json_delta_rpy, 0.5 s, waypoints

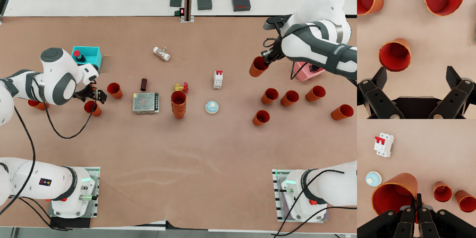R 481 -332 281, 5 11 -99, 25 -96 -9, 5. L 359 440 145, -2 0 -100, -11 -99 1, 88. Camera -39 29 1061, 32 2 -95, 1 -100 -1

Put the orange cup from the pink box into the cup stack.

{"right": {"position": {"x": -76.7, "y": 220.9, "z": 33.6}, "rotation": {"roll": 4.4, "pitch": -7.0, "yaw": 20.3}, "grip": 0.00}, "left": {"position": {"x": 1.4, "y": 44.5, "z": -49.1}, "rotation": {"roll": 0.1, "pitch": -1.3, "yaw": 0.2}}}
